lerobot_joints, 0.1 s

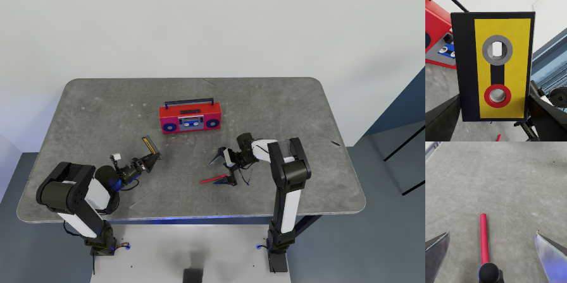R joints 16 110 56 -29 -56 -81, 275 -76 39, -17 82 -55, 98 19 -3, 84. L joints -9 92 5 88 38 -49, 291 147 151, 69 -72 -1, -46 -44 77, 64. Camera -199 -42 981, 56 -3 -83, -1 -100 3
{"right_j1.pos": 15.9, "right_j2.pos": 109.7, "right_j3.pos": 56.4, "right_j4.pos": -29.4, "right_j5.pos": -56.1, "right_j6.pos": -81.1, "right_grip.pos": 95, "left_j1.pos": -8.6, "left_j2.pos": 92.5, "left_j3.pos": 5.4, "left_j4.pos": 88.1, "left_j5.pos": 38.2, "left_j6.pos": -49.5, "left_grip.pos": 73}

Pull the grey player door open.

{"right_j1.pos": 16.6, "right_j2.pos": 104.4, "right_j3.pos": 52.1, "right_j4.pos": -14.8, "right_j5.pos": -54.0, "right_j6.pos": -61.8, "right_grip.pos": 95, "left_j1.pos": -8.6, "left_j2.pos": 92.5, "left_j3.pos": 5.4, "left_j4.pos": 88.1, "left_j5.pos": 38.2, "left_j6.pos": -49.5, "left_grip.pos": 26}
